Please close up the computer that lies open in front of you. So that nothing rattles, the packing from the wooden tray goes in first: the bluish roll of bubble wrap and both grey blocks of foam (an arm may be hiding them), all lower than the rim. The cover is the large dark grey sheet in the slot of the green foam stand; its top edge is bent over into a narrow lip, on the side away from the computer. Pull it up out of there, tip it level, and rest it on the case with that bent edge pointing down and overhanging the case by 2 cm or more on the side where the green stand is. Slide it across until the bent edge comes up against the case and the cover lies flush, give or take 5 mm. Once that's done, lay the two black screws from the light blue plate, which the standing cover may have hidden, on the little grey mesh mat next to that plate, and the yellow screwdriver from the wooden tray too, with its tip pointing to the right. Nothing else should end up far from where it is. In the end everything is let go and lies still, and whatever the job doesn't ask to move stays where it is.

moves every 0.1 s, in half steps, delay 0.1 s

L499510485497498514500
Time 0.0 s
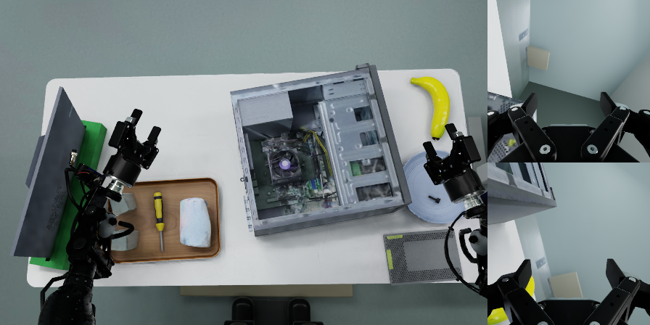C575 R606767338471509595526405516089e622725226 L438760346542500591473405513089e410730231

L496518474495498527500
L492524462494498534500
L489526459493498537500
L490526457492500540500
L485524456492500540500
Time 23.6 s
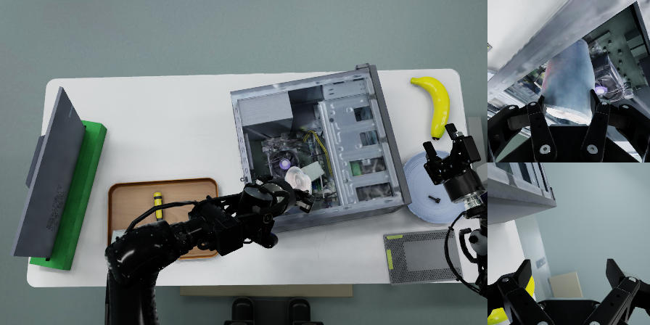C575 R606767338471509595526405516089e622725226 L524782305538586533414520546060e451700261

L509530501489486494490e504546499
L508530499489486494490e503550497
L509528495489488494490
L505520496492492497490
L506516498495494498490
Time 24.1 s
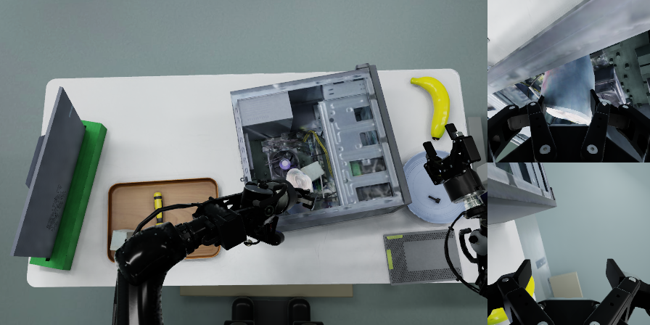C575 R606767338471509595526405516089e622725226 L526788306539587530411528536060e453707260

L504514500495494498490
L506516498495494498490e505526496
L506514498495494498490e505530496
L505518496493494498490
L503510497496498500520
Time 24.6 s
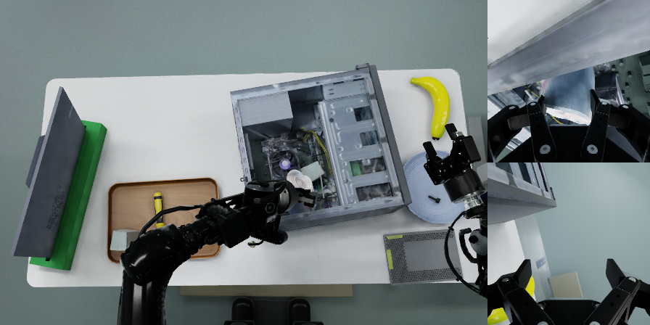C575 R606767338471509595526405516089e622725226 L526791306538588529409530530060e454711260

L503504497498500501520
L504500499500500500516
hold
hold
hold
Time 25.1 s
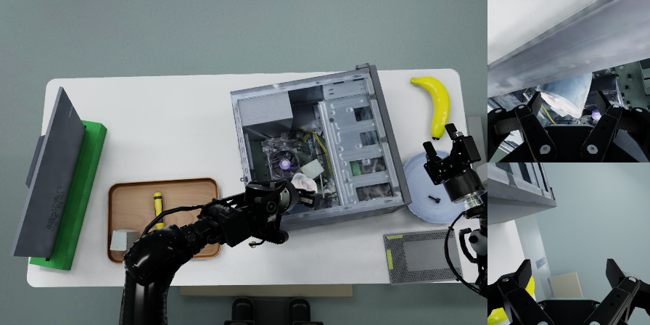C575 R606767338471509595526405516089e622725226 L527792306538588528409530530079e453710260

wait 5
L493474498504506500500
L485448499510514498500
L468432501515524505500
L454434496515530511500
L447440495516532513500
L442448494515532516500
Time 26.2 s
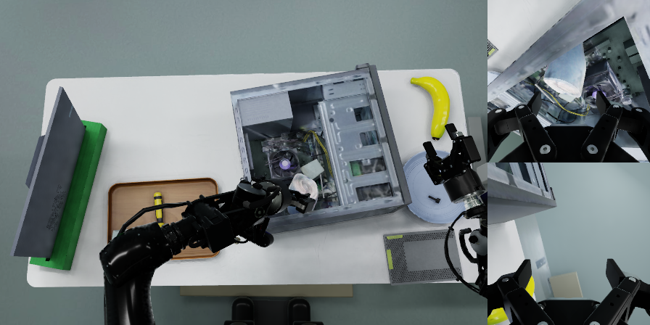C575 R606767338471509595526405516089e622725226 L520777303540587529417520552079e445701260

L439456491513530517500e463426488
L436462490513526517500e466422485
L430468490511520517500
L430478486506516515500
L430494484501512515500
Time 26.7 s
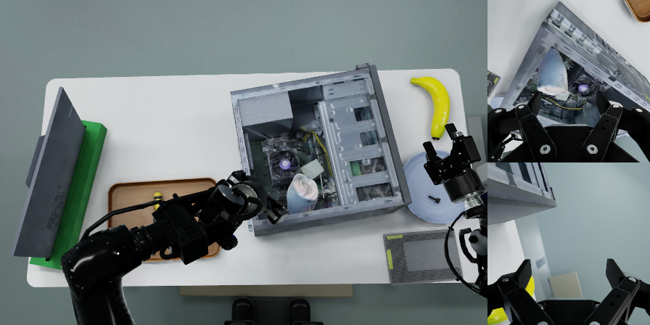C575 R606767338471509595526405516089e622725226 L504769300534590528430504571079e436687256

L429502482499508515500e478456481
L431510481498508516500e487454482
L433506487499510515500
L432512483498512516500
L430516480496514517500
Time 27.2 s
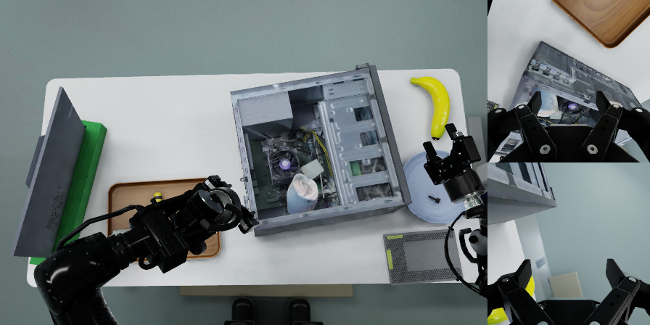C575 R606767338471509595526405516089e622725226 L487772295524594524437496577079e431680252

L431514481498516518500
L432514483499516520500
L433516481497516520500e505472490
L433516483496518519500
L436514484498520518500
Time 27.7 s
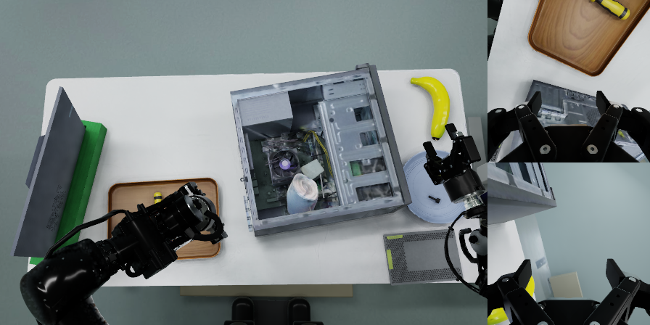C575 R606767338471509595526405516089e622725226 L470776291511598519451488586079e430674250

L433516481496518519500
L434516478496518519500e514474492
L433516481499516520500e521470494
L436514484500518522500
L435516482499518520500
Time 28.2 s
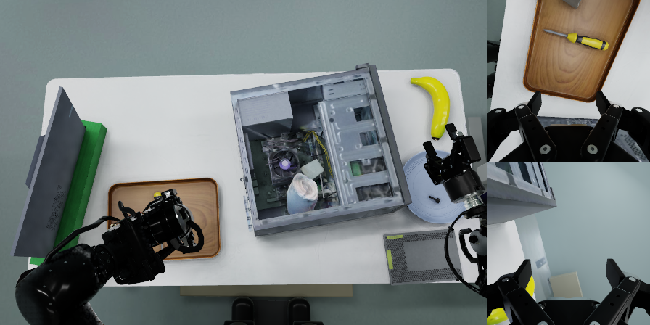C575 R606767338471509595526405516089e622725226 L453780286497598517468483593079e431669248

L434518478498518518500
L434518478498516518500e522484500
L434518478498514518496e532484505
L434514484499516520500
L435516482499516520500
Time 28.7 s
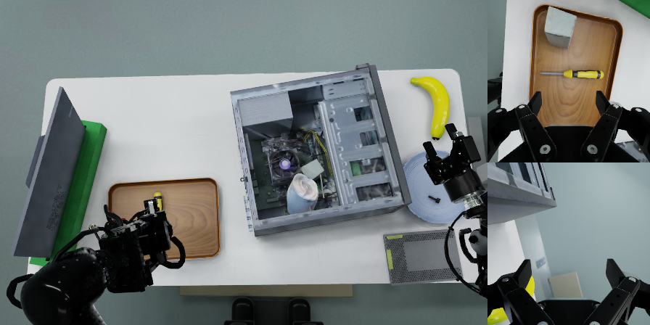C575 R606767338471509595526405516089e622725226 L438784282485597518484480597078e434668248

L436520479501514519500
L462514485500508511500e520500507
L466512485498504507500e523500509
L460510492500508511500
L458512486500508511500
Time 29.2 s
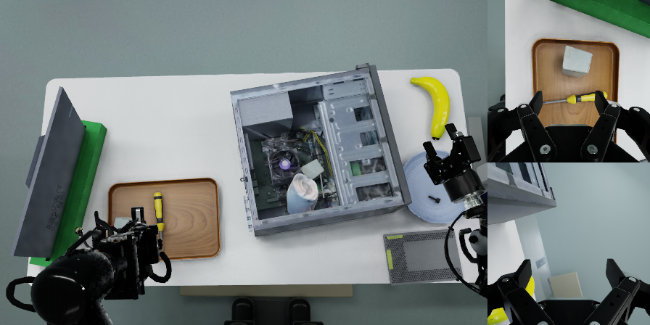C575 R606767338471509595526405516089e622725226 L425788279474594521497478597076e437668249

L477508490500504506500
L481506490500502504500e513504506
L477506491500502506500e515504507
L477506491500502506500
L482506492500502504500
